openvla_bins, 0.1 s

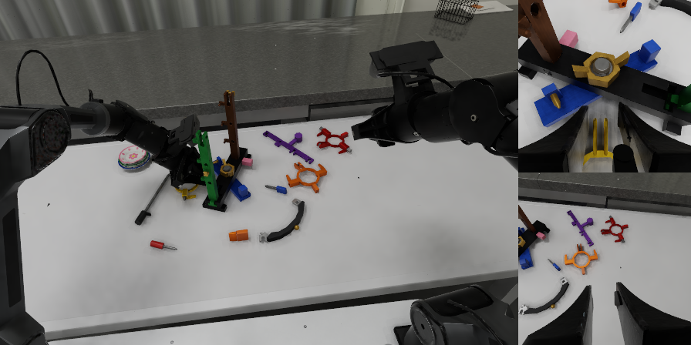R 187 -67 543, -14 4 99, 96 -22 14, 18. L -119 6 797, 74 45 50, 8 69 -72, 29. Camera 582, -4 -72 -70

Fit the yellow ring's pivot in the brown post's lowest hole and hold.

128 128 128 128 128 128 46 128 128 128 128 128 128 75
